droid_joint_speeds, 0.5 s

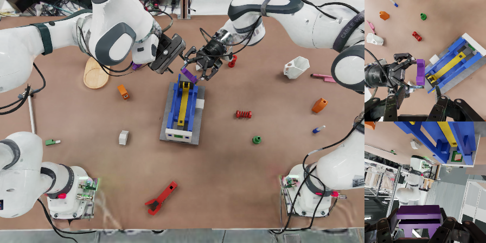R joints 4 37 31 -96 59 95 38, 380 -6 289, -70 69 -15, -65 -72 -25, 70. L joints -86 -9 35 -122 -11 138 98, 374 42 378, 8 -44 -89, -61 69 -39, 55. Camera -86 22 1039, 34 0 -94, -1 -100 0

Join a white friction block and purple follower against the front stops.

[0.01, 0.00, -0.01, 0.00, 0.00, 0.00, 0.00, 0.65, 0.02, 0.00, -0.02, 0.00, 0.00, 0.00, 0.00, 0.35]
